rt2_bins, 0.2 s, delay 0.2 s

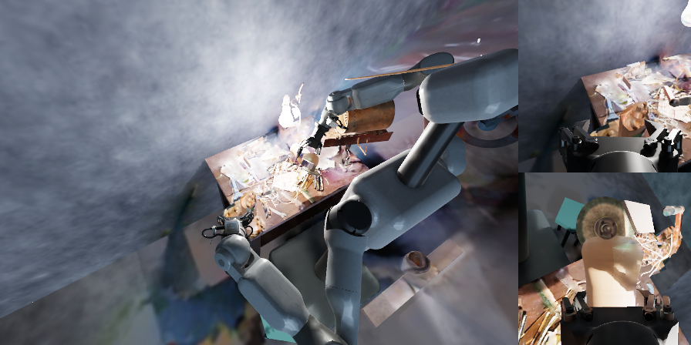R 395 37 302, -16 56 -81, 46 77 44, 72. L 291 454 354, 74 -32 -59, -38 -92 3, 89. Camera -119 583 1192, 51 -29 -81, -50 -87 0

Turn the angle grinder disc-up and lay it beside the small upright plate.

0 130 133 146 138 143 107 168 128 128 128 128 128 128 0
